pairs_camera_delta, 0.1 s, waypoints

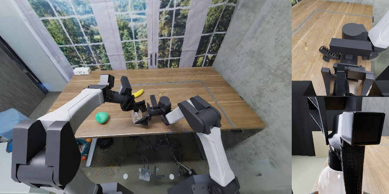R -61 132 685, -99 12 -10, -16 -70 70, 74. L -61 50 609, 82 14 55, 33 68 -66, 27. Camera 637, 0 -69 -72

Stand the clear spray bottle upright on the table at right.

R: position x=+4 y=-6 z=+0 rotation rx=-0.1 ry=+0.1 rz=+0.0 | L: position x=-2 y=+0 z=+0 rotation rx=-0.4 ry=-0.5 rz=-0.1 grip=-27
